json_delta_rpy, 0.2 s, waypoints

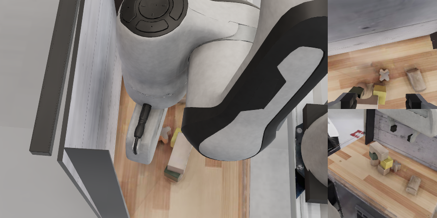R 317 -16 138, 0 -1 -100, -19 -98 1, 56. Camera 285 271 833, 3 -38 -92, -100 -8 0

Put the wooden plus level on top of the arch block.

{"arm": {"position": {"x": 0.0, "y": -2.0, "z": -21.9}, "rotation": {"roll": 0.9, "pitch": 0.5, "yaw": -2.0}, "grip": 0.74}}
